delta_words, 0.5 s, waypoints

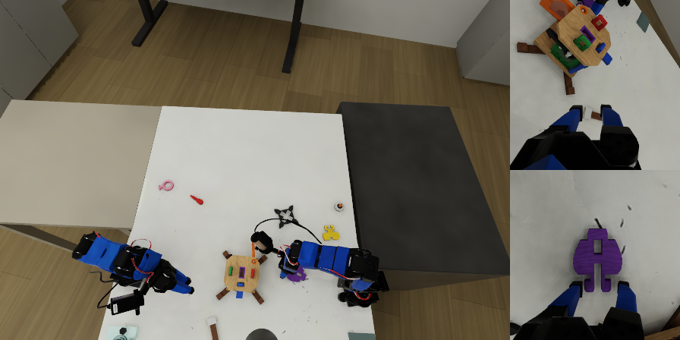R 110 804 121, 1 100 -1, -46 -1 -89, 40. L -143 680 57, 69 69 -22, 38 -61 -69, 23. Camera 824, 2 88 47, 100 -2 0

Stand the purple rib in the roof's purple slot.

R left 5 down 8 near 6 tipleft 1 close 40 L tipaway 0 open 1
